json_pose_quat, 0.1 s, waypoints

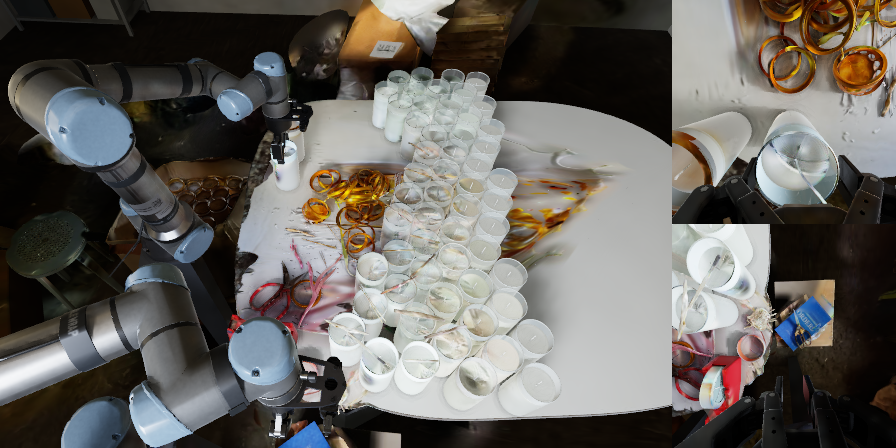R 362 -283 262, 0 0 -100, -21 -98 0, 26. L 373 464 139, 1 0 -100, -21 -98 0, 88. Camera 428 -445 1040, 7 57 -82, 99 -12 0
{"right": {"position": [0.362, -0.283, 0.262], "rotation": [0.001, -0.994, 0.107, -0.002], "gripper": 0.026}, "left": {"position": [0.373, 0.464, 0.139], "rotation": [0.002, 0.994, -0.105, 0.004], "gripper": 0.088}}

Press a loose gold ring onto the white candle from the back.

{"right": {"position": [0.361, -0.284, 0.262], "gripper": 0.027}, "left": {"position": [0.374, 0.465, 0.172], "rotation": [0.005, 0.994, -0.105, 0.003]}}
